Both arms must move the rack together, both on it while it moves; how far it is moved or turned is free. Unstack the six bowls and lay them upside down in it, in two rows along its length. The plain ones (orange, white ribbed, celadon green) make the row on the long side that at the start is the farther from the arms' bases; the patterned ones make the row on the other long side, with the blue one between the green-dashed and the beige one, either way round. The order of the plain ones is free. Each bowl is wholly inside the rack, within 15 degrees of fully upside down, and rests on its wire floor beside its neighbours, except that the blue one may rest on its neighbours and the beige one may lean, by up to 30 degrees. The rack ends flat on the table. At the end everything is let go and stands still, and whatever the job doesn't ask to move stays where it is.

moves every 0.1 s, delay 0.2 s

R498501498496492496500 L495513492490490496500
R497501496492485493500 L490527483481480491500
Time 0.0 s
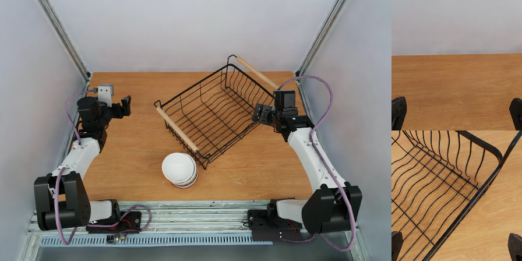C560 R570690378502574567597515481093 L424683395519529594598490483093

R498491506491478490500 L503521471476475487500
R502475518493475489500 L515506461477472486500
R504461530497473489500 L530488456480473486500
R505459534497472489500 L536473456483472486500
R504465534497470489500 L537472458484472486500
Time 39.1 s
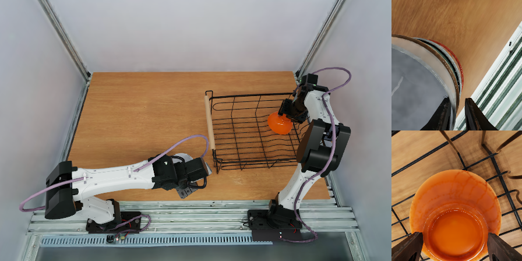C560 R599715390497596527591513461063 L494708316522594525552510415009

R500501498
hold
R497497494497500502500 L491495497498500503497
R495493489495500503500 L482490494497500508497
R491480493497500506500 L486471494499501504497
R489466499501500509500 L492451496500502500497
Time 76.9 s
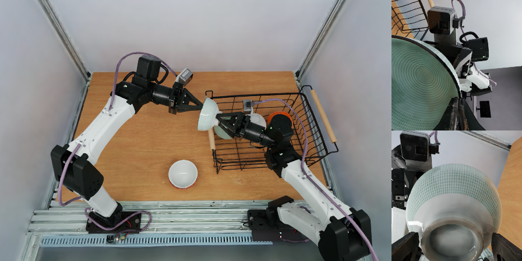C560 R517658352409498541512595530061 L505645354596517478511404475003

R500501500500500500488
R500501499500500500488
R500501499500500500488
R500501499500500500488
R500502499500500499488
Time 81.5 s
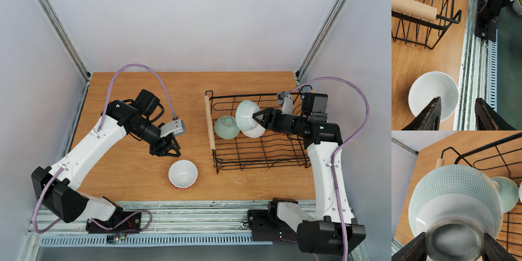C560 R553669360445562555580558515046 L485681328565574481508468406032

R506528492478502471500 L476537487530522523500
R502528491479501471500 L478534492530523522500
R500529490479502472500 L480531495530524521500
R496530489479502473500 L483528498530525521500
R494530488480502474500 L485525501530526520500
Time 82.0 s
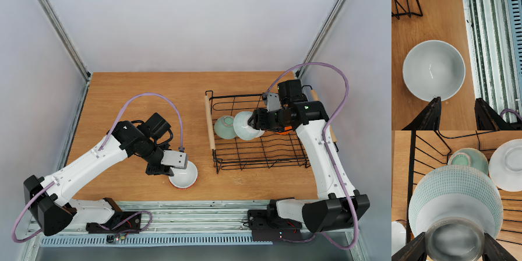C560 R551680359469588536595529509046 L479694319540591491481498402032

R491531488481500476500 L489522502528525518500
R489531487482499478500 L491521501525523517500
R493524488486500483500 L492516502519518513500
R496517489489501487500 L492512503514513510500
R503506491493503491500 L492507506510506507500
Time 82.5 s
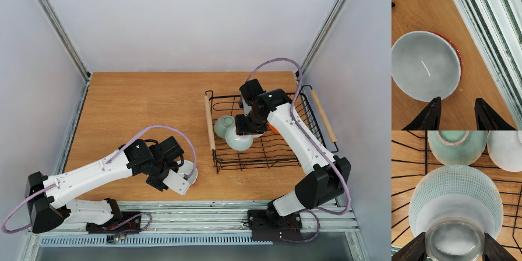C560 R542693357492599515599506513046 L478703314522597506446517417032

R506500492495503493500 L492504507507502506500
R508497493496503495500 L493502506505500505500
R508497492496503495500 L493502506504500504500
R507498492496503496500 L493502505504499504500
R507498492496503496500 L493502505503499504500
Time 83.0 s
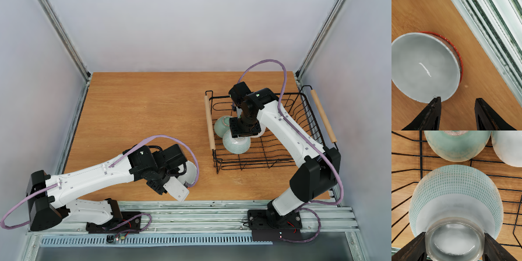C560 R541695356496599512599502513046 L478704314520597510442520421032

R506498492496502496500 L493502504503499503500
R505499493497501497500 L494502502501499503500
R503501495497501498500 L495502500
R502501497 L497501499
L497501499
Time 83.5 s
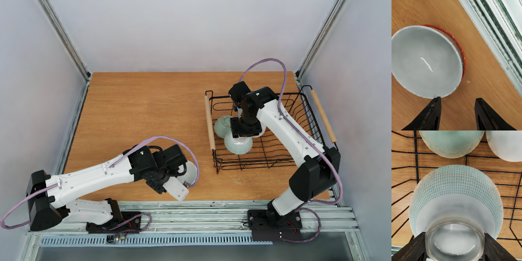C560 R543694355500600510599499511046 L477704316518598514441521422032

L498500499
hold
hold
hold
hold
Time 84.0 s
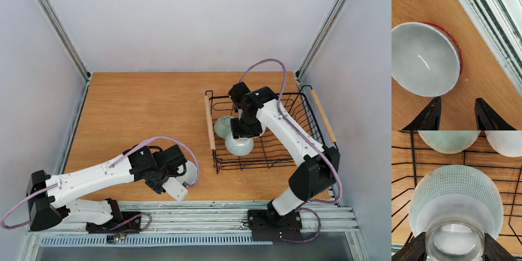C560 R543695354500600509599499511046 L476704316516598513441520422032

hold
R490502506504501502500 L510504504502501496500
R480505510507503504500 L519508507504501493500
R473517509507501504500 L520522507503501494500
R469530507507499504500 L518533507502501496500
R482547501502499501500 L513538505501500498500
R493556497500500499500 L510536505501500499500
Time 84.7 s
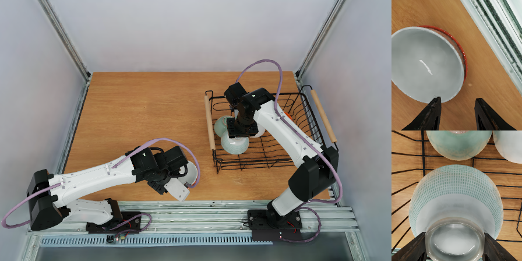C560 R537697356497599514599501511046 L478710316517598514441522422032

R501552498499501499500 L508526504501500499500
R502545498499501499500 L506519504
R501532499500501499500 L506510504
R501524499 L505505503
R501516499 L506501503
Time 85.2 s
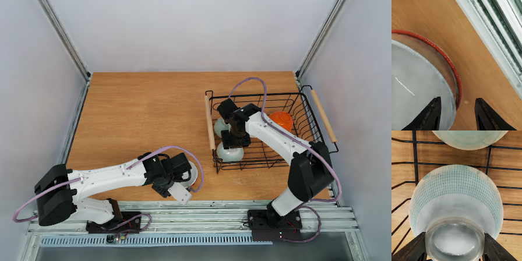C560 R536713353500600509599499512046 L478721316515598512440519422032

R501512499 L505501503
R501509499 L503501502
R502508498 L503501502
R502509497499500499517 L502501501501500500468
R503509496499500499517 L501500501500500500468
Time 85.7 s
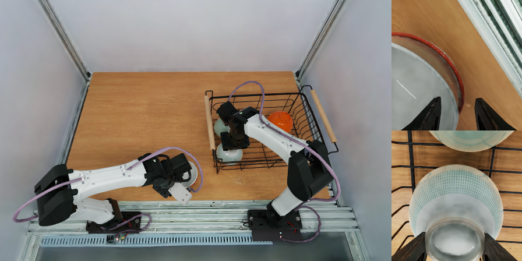C560 R536715353499599511599500511046 L479721317516598513441520422032

R502507497499500499514 L500501501500500500483
R502505497
R501503498
hold
R502496494497500499500 L495494496498501502498
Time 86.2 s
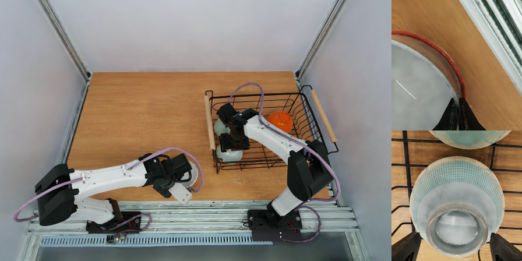C560 R536717353500599510599499511062 L480722317516598514441521422003

R504490490495499498500 L490489493497501505498
R497478493496498503500 L501472495498502497498
R488465499499497509500 L513454498499503490498
R482455504504496519500 L520443501500503477498
R481451505506495526500 L525437502502503466498
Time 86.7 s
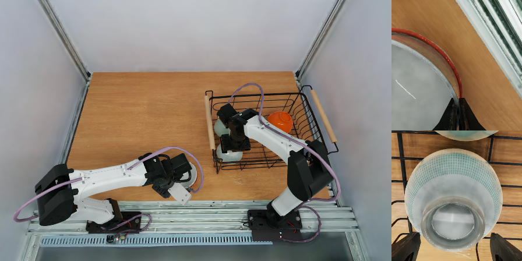C560 R536715352500600508599499511062 L478720316514598511440518422003

R486452499507495532500 L519439502502502459498
R490453498508496535500 L516444502503502456498
R490457495509495537512 L514448501502503456498
R489461491509493537512 L517446501503504455498
R487460490510492538507 L521437504504505453498
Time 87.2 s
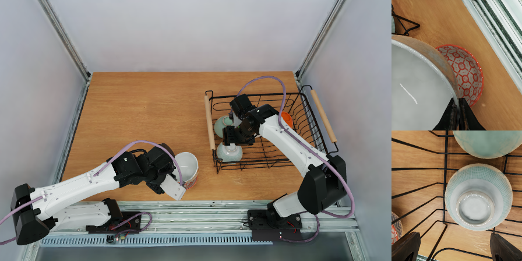C560 R534701352470594517595529512066 L481702316552584514453542423003

R487457489511491539500 L523429507506506451498
R487452487512490539500 L523421510508506450498
R487449485513490539500 L522414512510506449498
R487444483514489538500 L521411512511507450498
R488442481515489537500 L519408512513507451498
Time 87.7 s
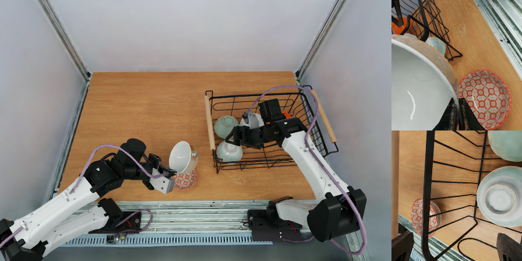C560 R534690348436573524577562516073 L484688320584551518480561424003

R489436482516488536500 L519414510513509454498
R490433482517488536500 L517420508514509456498
R489430484518486533500 L517430505512510460498
R489430484518485531500 L515437503512510463498
R486440485515484526500 L516447502509510467498
